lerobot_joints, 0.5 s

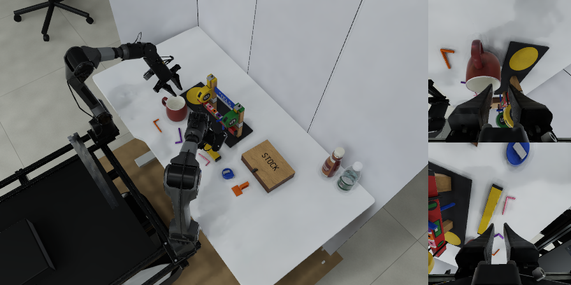R joints 48 96 -69 1 58 109, 241 -56 93, 11 15 -98, -89 -43 -17, 18. L joints -2 81 -55 -33 54 -88, 300 203 116, 27 -44 -86, 95 27 16, 30. Camera -151 -672 1291, 31 42 -85, 81 -59 0
{"right_j1.pos": 48.1, "right_j2.pos": 95.9, "right_j3.pos": -69.2, "right_j4.pos": 1.3, "right_j5.pos": 57.8, "right_j6.pos": 108.8, "right_grip.pos": 18, "left_j1.pos": -2.3, "left_j2.pos": 80.9, "left_j3.pos": -55.1, "left_j4.pos": -33.0, "left_j5.pos": 53.8, "left_j6.pos": -88.2, "left_grip.pos": 30}

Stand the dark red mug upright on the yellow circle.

{"right_j1.pos": 41.6, "right_j2.pos": 99.0, "right_j3.pos": -66.9, "right_j4.pos": 7.9, "right_j5.pos": 57.0, "right_j6.pos": 107.8, "right_grip.pos": 17, "left_j1.pos": -2.3, "left_j2.pos": 80.9, "left_j3.pos": -54.8, "left_j4.pos": -33.0, "left_j5.pos": 53.8, "left_j6.pos": -88.2, "left_grip.pos": 31}
